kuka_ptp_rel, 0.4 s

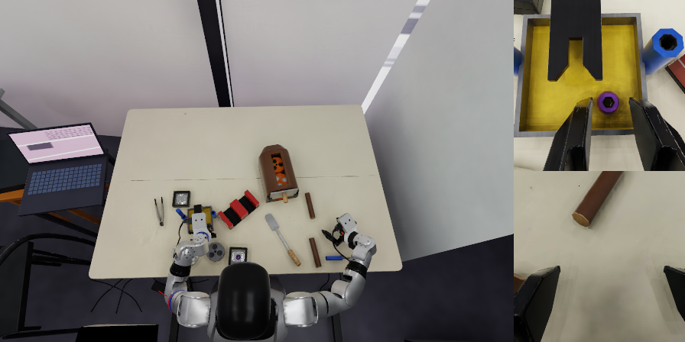R joints -18 -56 -10 37 16 13 71, 288 -318 34, 59 51 -63, 59 -80 -9, 80. L joints -18 32 1 -24 -90 66 67, 288 181 31, 63 8 -77, 13 -99 1, 28. Camera 29 -30 1069, 43 1 -90, 0 -100 0

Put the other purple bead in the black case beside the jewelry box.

L: PTP_REL {A1 0.21, A2 -0.38, A3 -1.15, A4 1.49, A5 3.37, A6 -1.14, A7 -2.83}
L: GRIP(26.7)
